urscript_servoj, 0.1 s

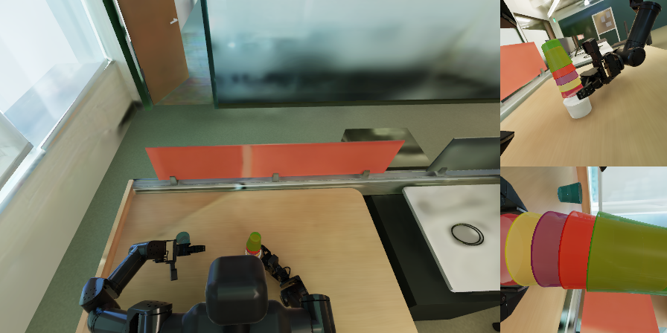R joints -6 -13 36 -40 -19 -47 25, 430 -65 74, 70 71 -8, 71 -70 0, 76. L joints -25 60 -48 -88 -85 -46 35, 394 172 207, 17 -92 -35, 31 38 -87, 107. Camera -94 -27 1415, 64 -3 -77, -4 -100 1
servoj([-0.0975, -0.2235, 0.6346, -0.7046, -0.3356, -0.8227, 0.4291]) # right
rq_move(74) # right
servoj([-0.4378, 1.0425, -0.8303, -1.5288, -1.4889, -0.8022, 0.6040]) # left
rq_move(1) # left

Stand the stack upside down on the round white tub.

servoj([-0.1325, -0.2312, 0.7217, -0.6576, -0.3954, -0.8565, 0.4013]) # right
rq_move(105) # right
